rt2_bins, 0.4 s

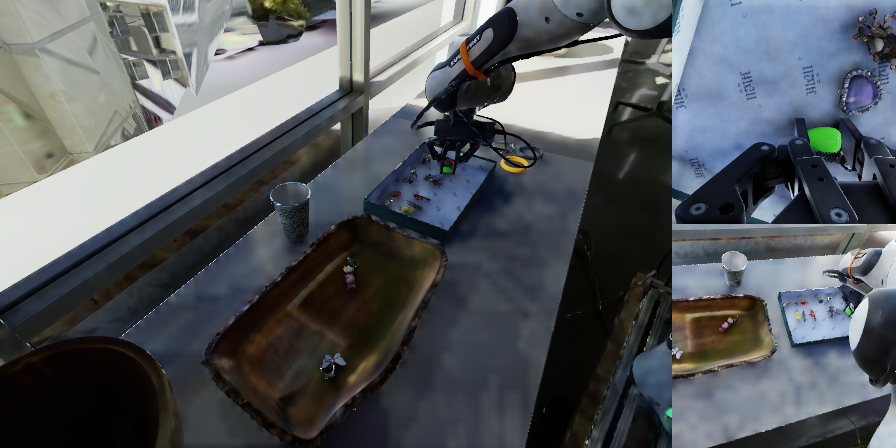R 590 -255 16, 0 0 -100, 84 53 0, 29. Camera 203 568 574, 54 -53 -66, -72 -69 -4

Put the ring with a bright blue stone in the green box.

0 128 128 128 128 128 129 124
